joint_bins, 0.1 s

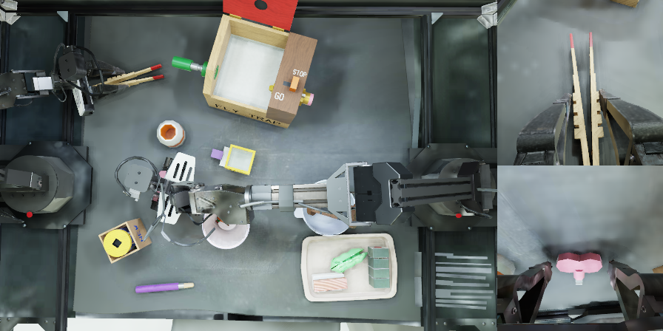R joints 2 50 -34 -17 42 30, 8 202 15, 16 52 -84, -96 30 0, 64. L joints 93 11 62 -91 55 159, 250 301 24, 21 -82 -53, -97 -26 1, 27. Camera -8 -1 910, 6 0 -100, 1 -100 0

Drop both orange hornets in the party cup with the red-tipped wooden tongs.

128 128 128 127 127 129 245 128 128 128 128 128 128 104
